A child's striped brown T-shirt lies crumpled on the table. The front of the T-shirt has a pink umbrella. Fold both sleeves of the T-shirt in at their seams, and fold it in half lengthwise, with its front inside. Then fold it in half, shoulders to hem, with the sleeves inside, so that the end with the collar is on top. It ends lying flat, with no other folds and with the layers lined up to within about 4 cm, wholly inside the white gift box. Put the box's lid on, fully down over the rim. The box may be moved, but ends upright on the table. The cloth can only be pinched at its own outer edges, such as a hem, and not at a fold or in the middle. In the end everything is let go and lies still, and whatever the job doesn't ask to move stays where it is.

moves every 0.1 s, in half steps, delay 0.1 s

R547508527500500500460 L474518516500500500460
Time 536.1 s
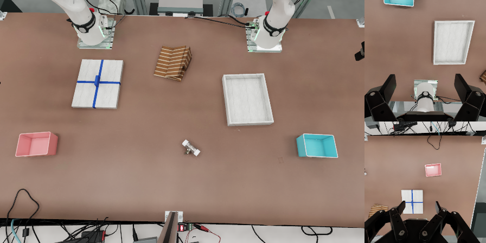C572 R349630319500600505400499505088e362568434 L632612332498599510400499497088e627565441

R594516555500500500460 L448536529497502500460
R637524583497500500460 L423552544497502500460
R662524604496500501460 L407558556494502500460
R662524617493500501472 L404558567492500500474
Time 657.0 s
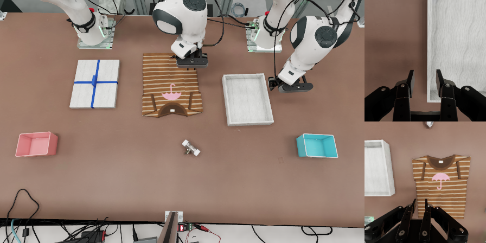C572 R511693379502600504400502500029e403586418 L615707360503600503400504496037e621564448

R497502479491506505500 L498492491494502505500
R498502480491506505500 L498492491494502505500
R499502484491504505500 L499492493494500505500
R502504490496504504500 L500494497
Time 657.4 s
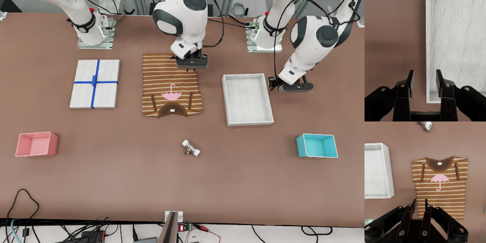C572 R510693377501600502400501502029e403587418 L615706359502600501400502497037e621564448

R502502496
hold
hold
hold
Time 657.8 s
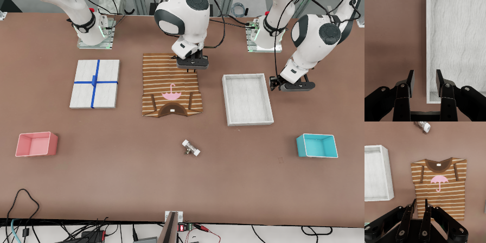C572 R511693376500600500400500503029e404588418 L615706359501600500400501496037e621564450

L496502498
L496502498
L496502498
hold
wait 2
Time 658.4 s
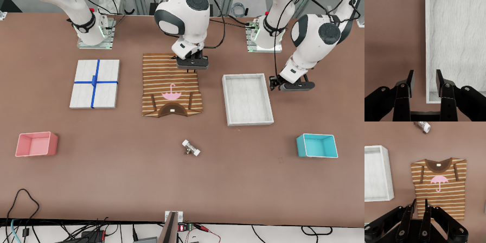C572 R511693376500600500400500503029e405588417 L615706359501600500400501497037e621564449

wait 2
R518548505500494500500 L500534500
R538596506500488500500 L499566499
R555640506500486500500 L500590500
R571668506500484497500 L500606500
R568666503502488496500 L501606499
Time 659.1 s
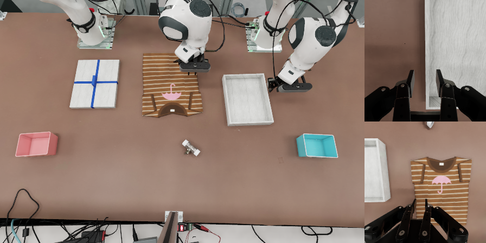C572 R513704378498600499400498498029e409593416 L615711359500600498400500496037e622564444

R558652498502490496500 L503600497
R541618492500494494500 L503584494
R530586488500496494500 L505568493
R522554488500498494500 L503548489
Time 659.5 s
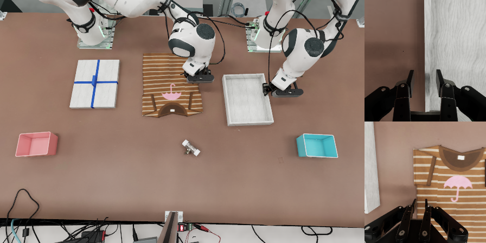C572 R519727379497600500400497494029e417606412 L615724360500600499400500496037e623567431

R517532489 L501532486
R516514491 L501520486
R514506492497498494500 L499514487
R513504493497498494500 L498510489
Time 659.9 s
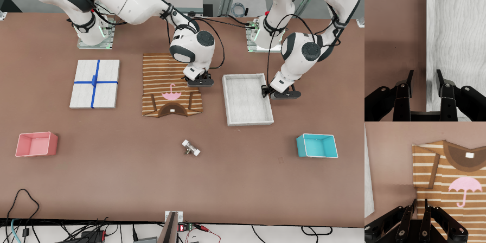C572 R520732378498600501400498494029e419610410 L615728360500600500400500496037e624569426

R512504495 L498510489
R510504496 L498510489
R507504496 L498510489
R506504497 L499510490
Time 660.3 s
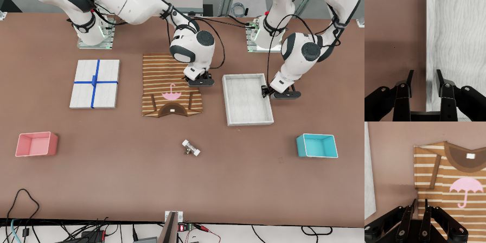C572 R521732378499600500400499494029e419610410 L615728360500600499400500496037e624569426

R503504500 L499510493
R500504500 L500508497
hold
hold
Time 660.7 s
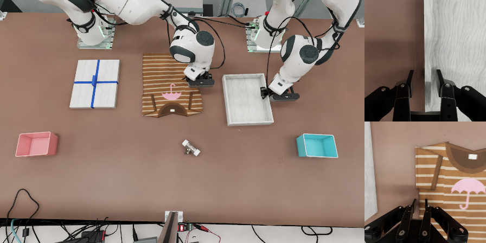C572 R521732377500600500400500494029e420610410 L615730359500600500400500496037e625570423

L501496501
L503494500
L503494500
L501494501
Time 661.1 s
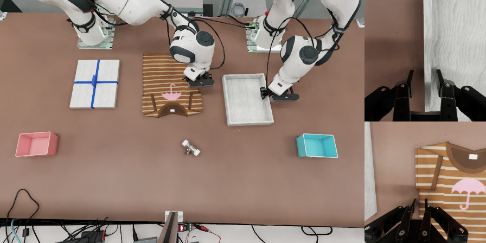C572 R521732377500600500400500494029e420610410 L615730359500600500400500496037e625570423

L503494503
L503494503
L503494503
L501494501
L500494503
L500494503
L500496503
L500496503
L500498506
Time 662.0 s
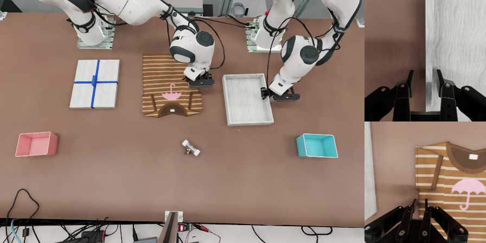C572 R521732378500600500400500493029e420610410 L615730358500600500400500496037e625570423

L500500506
L500500508
L500500508
L500500506
hold
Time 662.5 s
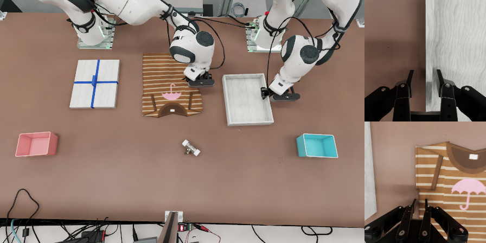C572 R521732378500600500400500493029e420610410 L615730358501600500400501496037e625570423

hold
hold
hold
R499498501501500501470 L500500500500500500464
R500498503501500501470 L500500500500500500464
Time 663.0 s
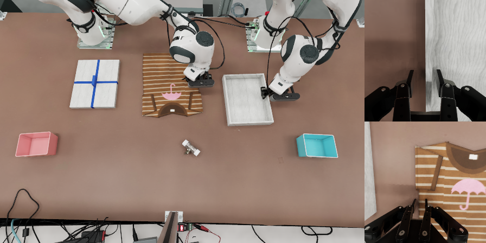C572 R521732377500600500400500494029e420610410 L615730359501600500400501496036e625570424

R500498503501500501471 L500500500500500500466
R500498503501500501486 L500500500500500500481
R500498503501500501488 L501502501500500500491
R500500503501500501488 L501502501500500500491
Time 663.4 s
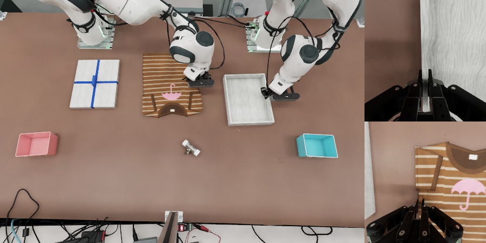C572 R521732377500600500400500493012e420610410 L615729359501600500400501496009e625570424

R500500503501500501488 L503502500500500500491
hold
hold
hold
hold
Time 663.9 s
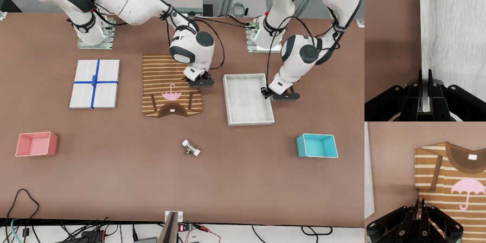C572 R521732377500600500400500493012e419610410 L615730359501600500400501496009e625570424

hold
R504498502
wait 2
R487448498
R470396497
R445354496
R419330498
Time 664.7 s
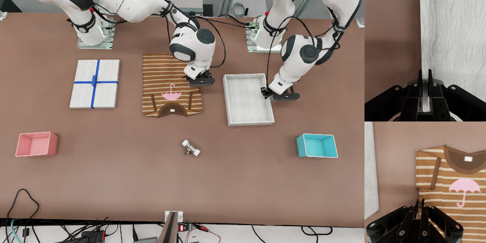C572 R521726377500600500400500493012e417607411 L615730359501600500400501496009e625570424

R388334500
R367348500
R347372503 L496494501
R334390501499500499490 L489488502
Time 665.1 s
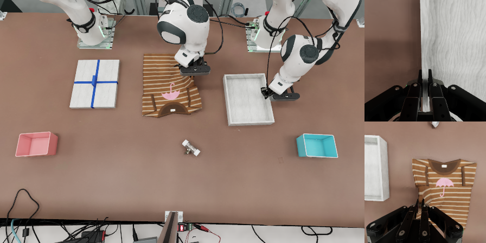C572 R510700375500600501400500493012e405590417 L615730359501600500400501496009e625570424

R323422500499500493490 L463484510
R315444497498502486490 L436482516
R315488494497502473490 L396480526
R315520491494504462490 L363480534
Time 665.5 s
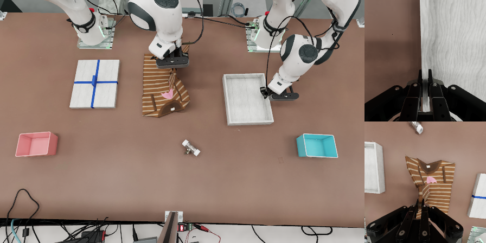C572 R488686375504600505400505492012e390574428 L613729360501600500400501497009e624570424

R331554491492504453490 L341480538
R346570490492506450490 L336480540499496499491
R375574488491508452490 L337482539
R410554485490508466490 L383482524
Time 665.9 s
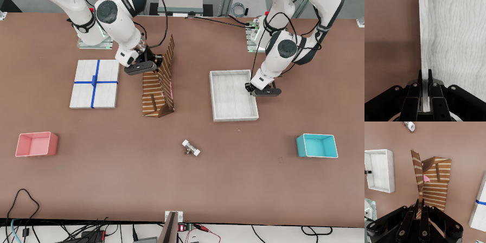C572 R467693375530595508405531492012e379567442 L593729366500600500400500497009e619569426

R430548483491506467490 L383484518
R454528483492506477490 L419484504
R453536481494506470490 L398486507
R446550479496506463490 L372490515500494500491
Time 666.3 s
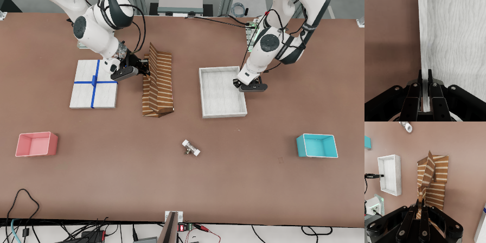C572 R458701375548587507413548493012e377566444 L580728370501600500400501497009e614569427

R444558481497504462490 L346492522
R444564481500504465490 L329498527
R455554481502504473490 L341504525
R469542485502504482490 L356510518
